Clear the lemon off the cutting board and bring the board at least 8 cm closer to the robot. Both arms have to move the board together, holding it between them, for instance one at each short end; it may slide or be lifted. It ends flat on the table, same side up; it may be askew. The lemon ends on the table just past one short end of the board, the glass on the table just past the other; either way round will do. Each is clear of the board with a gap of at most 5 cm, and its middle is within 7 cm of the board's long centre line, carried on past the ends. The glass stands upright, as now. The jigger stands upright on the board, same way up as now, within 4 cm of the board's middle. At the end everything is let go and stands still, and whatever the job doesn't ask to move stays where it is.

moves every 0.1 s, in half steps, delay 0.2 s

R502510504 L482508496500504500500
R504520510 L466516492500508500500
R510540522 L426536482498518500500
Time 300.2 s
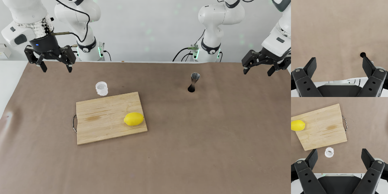C555 R427638371502600497400502503088e414584491 L610643375498600507400497509088e615585489

R514556530 L396552474498528500500
R520576544 L368568467496542500500
R522588560 L356576463496552502500
R526598570498502500500 L352580461496560500500
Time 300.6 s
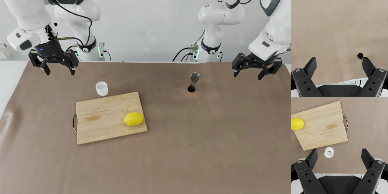C555 R429645372502600499400502502088e414584492 L600648373498600507402497517088e613586487

R526602578 L356578459496566500500
R526602578 L358576457494570500500
R526602578496504500500 L360572451492574498500
R526602578 L358570447492574498500
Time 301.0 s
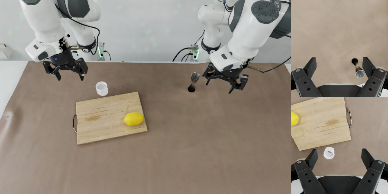C555 R432660379501600500400501502088e414583497 L575660369498600507411495546088e609588480

R528602576498504500500 L356568445492574498500
R528602574 L354568443492572500500
R526600572 L352570441492570500500
R524590566 L352570439494566500500
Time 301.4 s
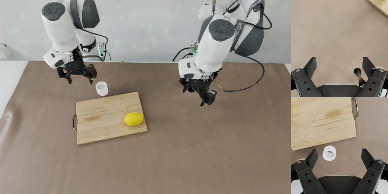C555 R436677389500600501400500502088e415582503 L552672365499600504434496575088e603594471

R522582562 L352570439494560500500
R520564554496504498500 L366562441494550500500
R518552546496504498500 L380554445494540500500
R514534536496504498500 L410538452496528500500
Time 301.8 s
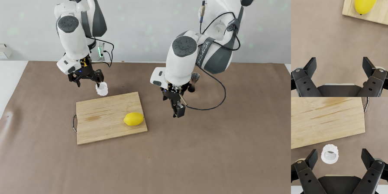C555 R440692397499600502400499501088e415582504 L530683360500600503462498592088e595603459

R512524528496504496500 L436524460496520500500
R508508518494504496500 L466508468498512500500
R506500512494504496500 L486496476498508498500
R506494510494504496500 L498490482498506498500
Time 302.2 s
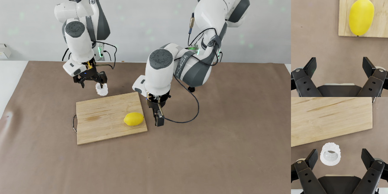C555 R441700402499600502400499501088e416582505 L516691356499600502475498597088e587614452

R506490508496504496500 L502490486496504498500
R506490508496504496500 L500492490
R506490508496504498500 L500494492
R504492508 L500496492
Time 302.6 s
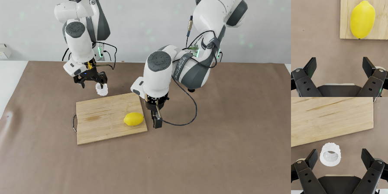C555 R442700402499600502400499502088e416582505 L515691354499600502476498597088e586616450

R502494508 L500498494
R500498504
hold
R496502498
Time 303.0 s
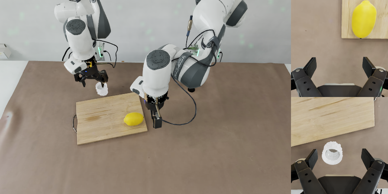C555 R443699403500600500400500503088e415582507 L515690353500600500477500597088e586616450

R498502496
R498502496
R498502496
R500502496
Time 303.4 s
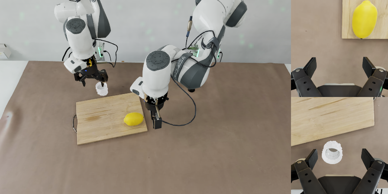C555 R442699404500600500400500503088e415582508 L514690353500600500478500597088e586617450

R500502496
R500502496
R500502496
R502502496
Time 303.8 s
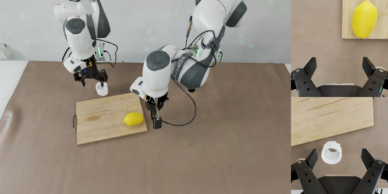C555 R442699403500600500400500504088e415582508 L514690353500600500478500597088e586617450

R502502496
R502502496
R500502496
R500502496
R500502496
R500500496
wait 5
